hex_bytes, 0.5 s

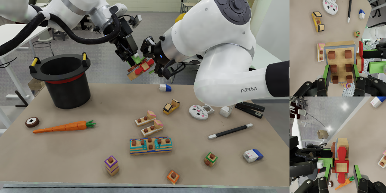R 15 269 523, -40 66 64, 59 72 -37, 46. L -31 290 572, 58 73 -37, 41 -65 -64, 46. Camera 562, 1 62 78, 100 -1 0

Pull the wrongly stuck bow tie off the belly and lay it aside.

7FB80287B800800800731800800800800800800EF7
